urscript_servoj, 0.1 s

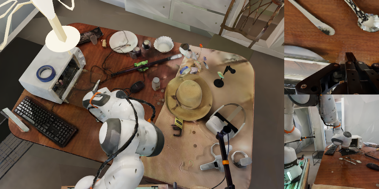R joints -49 38 53 -135 28 168 -112, 537 132 66, 17 56 -81, -98 21 -6, 1. Camera 39 -172 1251, 45 1 -89, -1 -100 -1
servoj([-0.8493, 0.6664, 0.9236, -2.3560, 0.4942, 2.9282, -1.9538])
rq_move(251)

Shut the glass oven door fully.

servoj([-0.9659, 0.9332, 1.0390, -2.3613, 0.5735, 3.1047, -2.0201])
rq_move(252)
